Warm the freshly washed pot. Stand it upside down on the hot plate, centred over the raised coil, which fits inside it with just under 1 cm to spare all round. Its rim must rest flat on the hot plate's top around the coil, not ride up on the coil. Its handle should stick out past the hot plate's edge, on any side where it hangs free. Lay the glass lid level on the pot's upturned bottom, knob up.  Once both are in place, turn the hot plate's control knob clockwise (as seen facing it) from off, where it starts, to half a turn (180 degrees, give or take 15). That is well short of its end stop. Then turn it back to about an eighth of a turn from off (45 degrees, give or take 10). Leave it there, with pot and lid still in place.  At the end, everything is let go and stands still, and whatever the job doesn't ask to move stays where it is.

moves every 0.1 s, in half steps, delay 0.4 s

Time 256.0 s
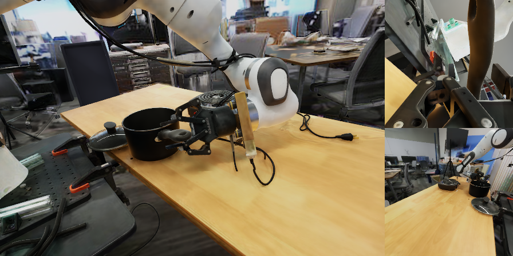C527 R478555354406501465485409539047e461483361

R504500499500500500483
R504500499500500500483
R504500499500500500483
hold
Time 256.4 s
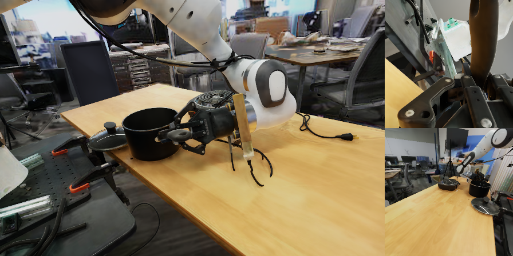C527 R477556354406500465485409539017e461482361

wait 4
R504496499
R502490499
R500480500
R500470500
R500458500
R498448501
R496444501
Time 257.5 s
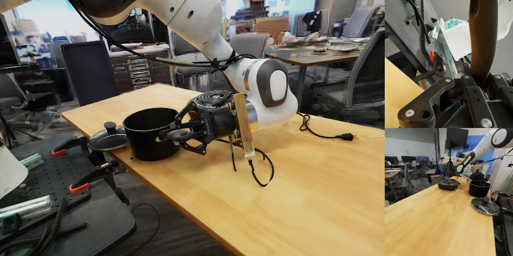C527 R478556354406501466485409539017e461482361

R494442500
R489450497502498506490
R484458496500498508490
R484464496500498508490
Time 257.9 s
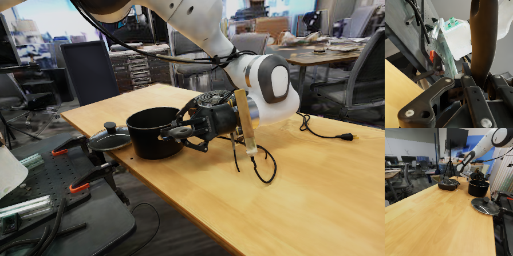C527 R479554354406503466483409539017e461481361

R484468496500498508490
R484470496500498508490
R484470496500498508490
R489472497500498508490
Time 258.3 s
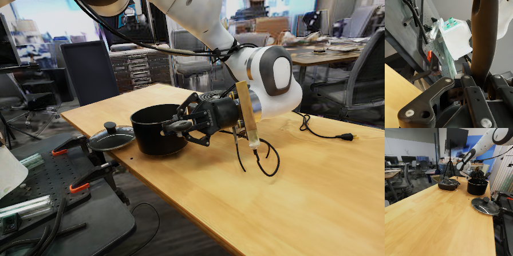C527 R480551355406504466482410539017e461478360

R491476498502498506490
R496484499
R498492499
hold
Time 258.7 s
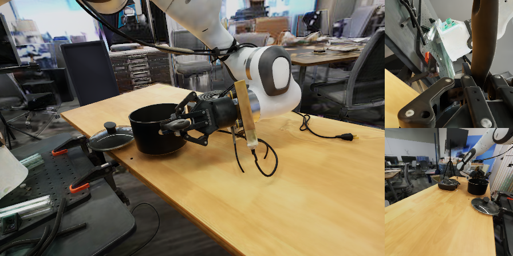C527 R479550354406503466483409539017e461477360

hold
R502504499
R504504499
R504504499
